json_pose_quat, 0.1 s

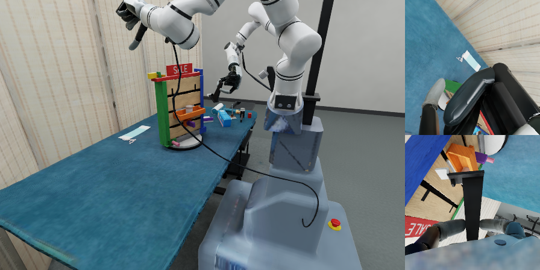R 298 -47 294, 67 61 -42, -74 50 -45, 18, tips -2 97 118, -15 113 148, -15 87 76, -34 79 72, -51 80 66. L 500 292 507, 64 -28 -72, 47 -60 65, 85, tips 6 72 142, 17 148 151, 21 87 84, 37 78 73, 54 80 67. Camera 1 906 486, 34 -85 -40, -93 -37 -1
{"right": {"position": [0.298, -0.047, 0.294], "rotation": [0.535, -0.498, 0.680, 0.057], "gripper": 0.018, "thumb": [-0.002, 0.097, 0.118], "index": [-0.015, 0.113, 0.148], "middle": [-0.015, 0.087, 0.076], "ring": [-0.034, 0.079, 0.072], "little": [-0.051, 0.080, 0.066]}, "left": {"position": [0.500, 0.292, 0.507], "rotation": [0.270, 0.856, 0.356, 0.259], "gripper": 0.085, "thumb": [0.006, 0.072, 0.142], "index": [0.017, 0.148, 0.151], "middle": [0.021, 0.087, 0.084], "ring": [0.037, 0.078, 0.073], "little": [0.054, 0.080, 0.067]}}

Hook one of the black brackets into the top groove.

{"right": {"position": [0.312, -0.027, 0.311], "rotation": [0.534, -0.554, 0.635, 0.067], "gripper": 0.000}, "left": {"position": [0.500, 0.292, 0.508], "gripper": 0.089, "thumb": [0.006, 0.073, 0.141], "index": [0.018, 0.148, 0.151], "ring": [0.037, 0.078, 0.072]}}
